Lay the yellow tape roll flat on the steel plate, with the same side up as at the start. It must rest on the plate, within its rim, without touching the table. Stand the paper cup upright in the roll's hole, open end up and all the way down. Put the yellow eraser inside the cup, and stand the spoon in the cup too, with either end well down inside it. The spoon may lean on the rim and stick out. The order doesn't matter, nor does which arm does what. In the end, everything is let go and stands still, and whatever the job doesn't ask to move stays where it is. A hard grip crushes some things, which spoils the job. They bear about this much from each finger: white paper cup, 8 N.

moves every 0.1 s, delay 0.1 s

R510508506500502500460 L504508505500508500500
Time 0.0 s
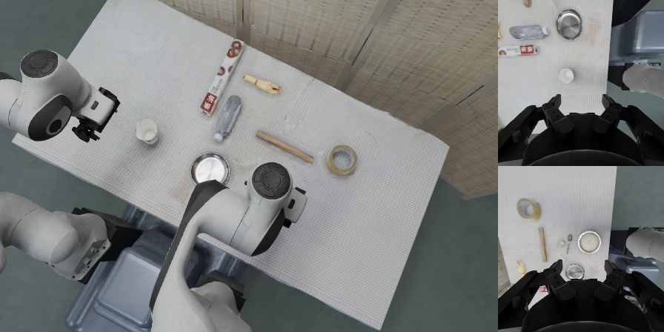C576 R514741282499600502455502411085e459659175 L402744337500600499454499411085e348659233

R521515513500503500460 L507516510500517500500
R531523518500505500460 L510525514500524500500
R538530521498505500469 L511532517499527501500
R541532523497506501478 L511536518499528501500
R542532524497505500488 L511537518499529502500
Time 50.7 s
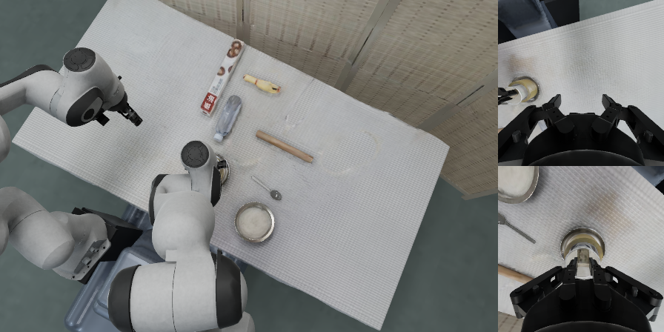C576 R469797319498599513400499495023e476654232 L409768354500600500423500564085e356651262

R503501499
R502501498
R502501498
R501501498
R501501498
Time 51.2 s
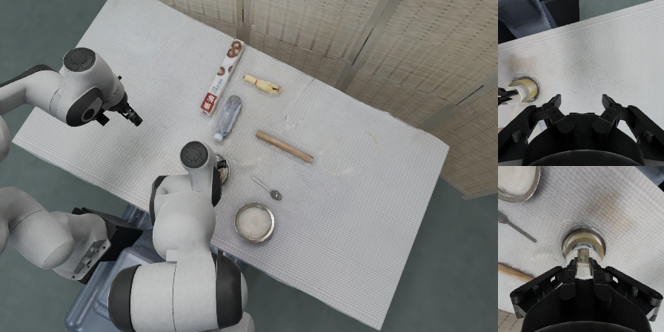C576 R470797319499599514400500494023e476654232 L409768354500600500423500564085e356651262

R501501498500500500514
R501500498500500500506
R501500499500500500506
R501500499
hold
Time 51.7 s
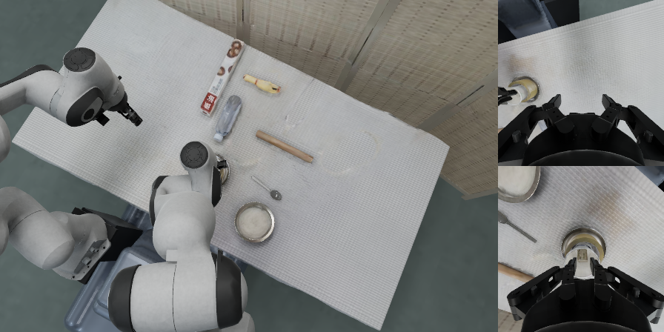C576 R470797319499599514400500494029e476654232 L409768354500600500423500564085e356651262

R501500499
R501500499
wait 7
R500493499
R500487499
R505479498499498500500
R510472497497497500500
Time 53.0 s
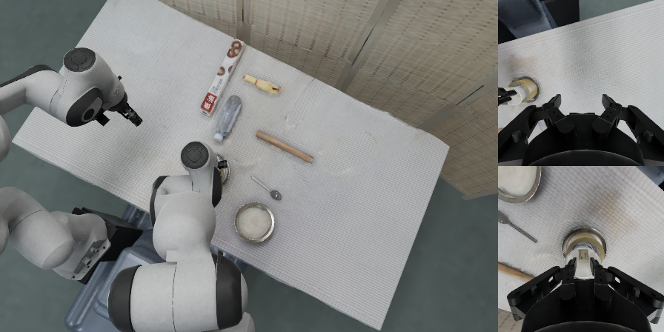C576 R470797319499599514400500495029e476654231 L409768354500600500423500564085e356651262

R520471492491491499500
R529472491486486499500
R535477491483483498500
R538482492482481498500
R539488493482480497500
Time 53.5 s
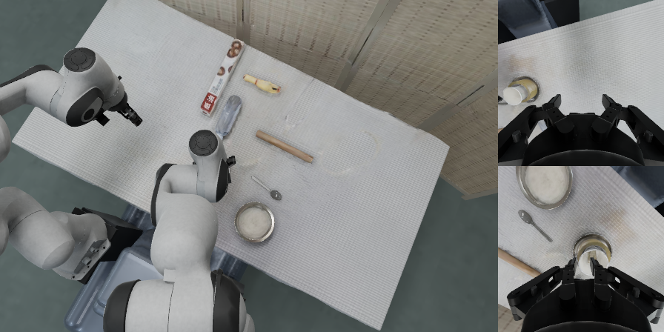C576 R479789316501600503402502482029e476652225 L409768354500600500423500564085e356651262

R541492493481479496500
R541496493481479495500
R541500495480479494500
R541504496481480493500
R541506496481480493500
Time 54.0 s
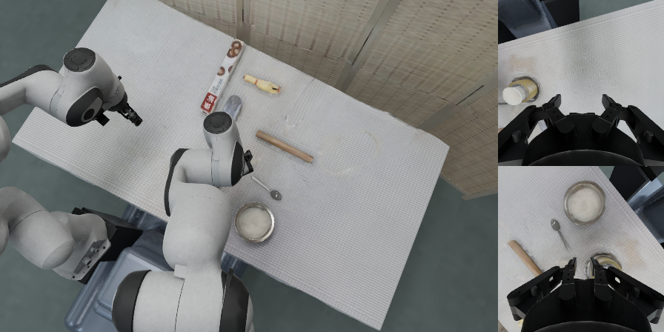C576 R494787313510598484409503458029e478653228 L409768354500600500423500564085e356651262

R540511496481480492500
R540515496481480491500
R535521498482480490500
R529524499483481490500
R520520501487486493500
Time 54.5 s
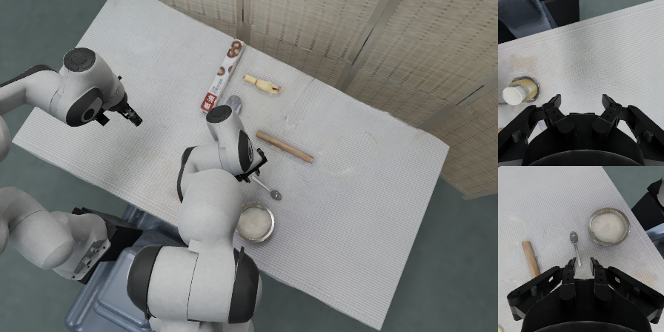C576 R508792310528592471423503436029e482656238 L409768354500600500423500564085e356651262

R514518502488488493500
R510515503490490493500
R509512504491490493500
R507510504492492493500
R506506504494495494500
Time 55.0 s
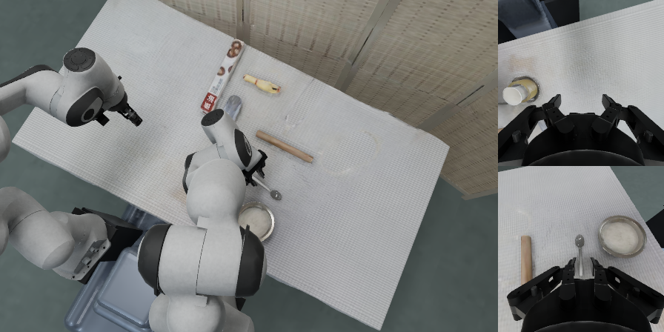C576 R512801309539586467434501425029e484661247 L409768354500600500423500564085e356651262

R506505504495498495500
R506504504496500496500
R506504504497501496500
R505505504497501496500
R504505504498501496500
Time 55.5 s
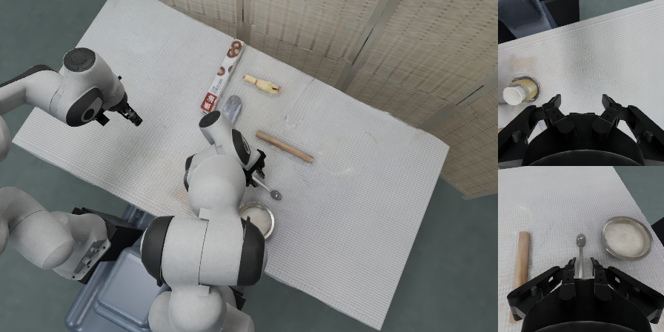C576 R512804309542584466438499422029e485663250 L409768354500600500423500564085e356651262

R504502504498501496500
R503500505498501496500
R504498505499501496500
R504497505499501497500
R504497504499501497500
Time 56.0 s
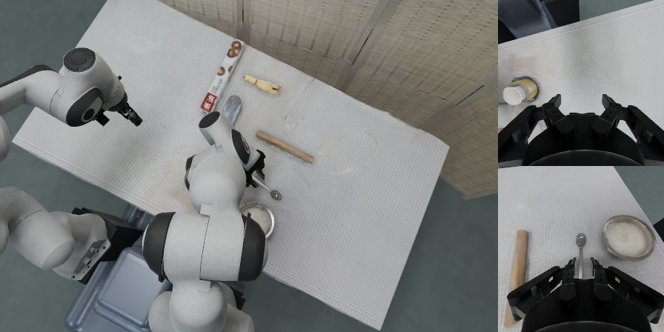C576 R512806309543583465438499422029e485664252 L409768354500600500423500564085e356651262

R504497504499501497500
R503497504499501497500
R503497504499501497500
R503497504499501497500
R503497504499501497500
R503497504499501497500
R503497504499501497500
R502498503
R502499501
hold
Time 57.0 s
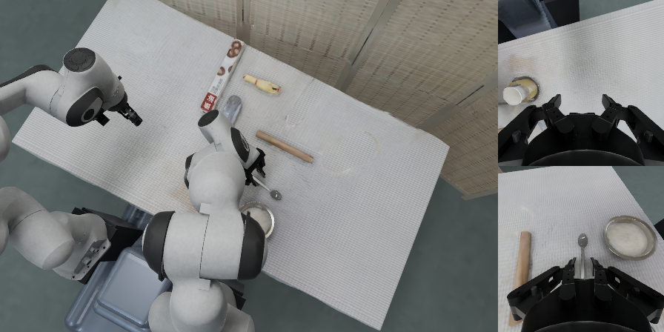C576 R513805310544583465438500422029e485664252 L409768354500600500423500564085e356651262

hold
hold
hold
hold
hold
hold
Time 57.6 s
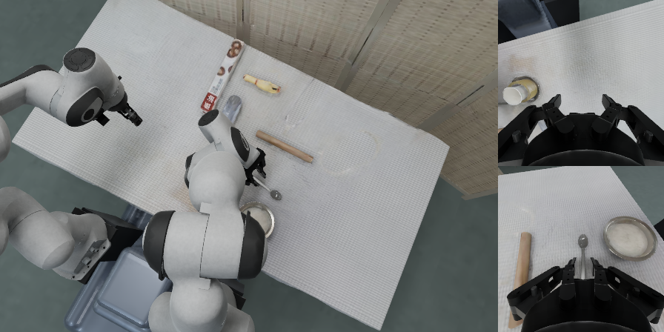C576 R513805310545582464437500422029e485665253 L409768354500600500423500564085e356651262

hold
R501508499
R503514498
R503516498
R502518499
R500517501
R499514503
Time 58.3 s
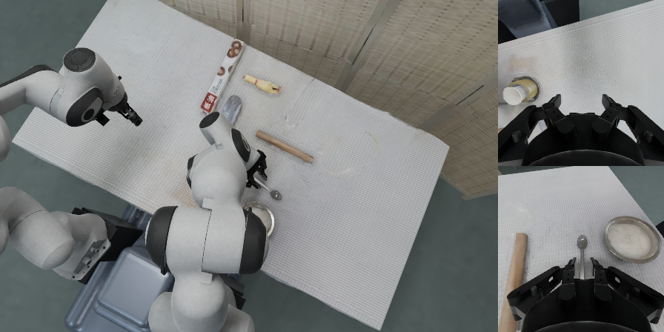C576 R515808308546581462437500422029e486666255 L409768354500600500423500564085e356651262

R498513504
R498512505502500502500
R498511505502500502500
R499512505503499502500
R499513505503499502500
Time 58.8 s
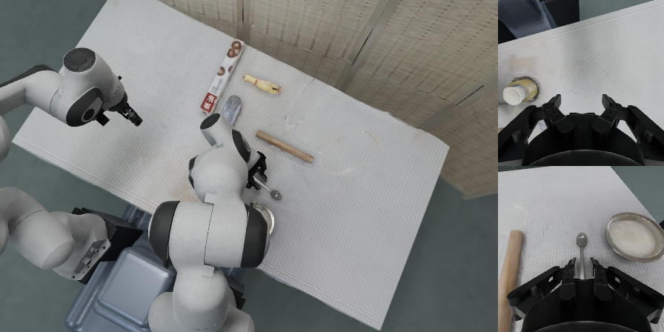C576 R515812308546580462437499423029e486668257 L409768354500600500423500564085e356651262

R498512504503499502500
R498509503502500502500
R498506504502500502500
R498504504503500502500
R498503504503500502500
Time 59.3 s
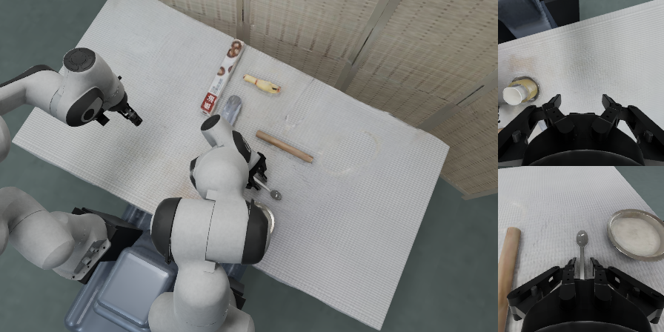C576 R515814308546580462437499422029e486669259 L409768354500600500423500564085e356651262

R498503504503500502500
R498503503503499502500
R498503503503499502500
R498503503502499502500
R497503503502500502500
R498503503502500502500
R498503503502500502500
R498503503502500502500
R498503502502500502500
R497503502502500502471
R497503502502500502471
R497503502502500502474
R498503502502500502484
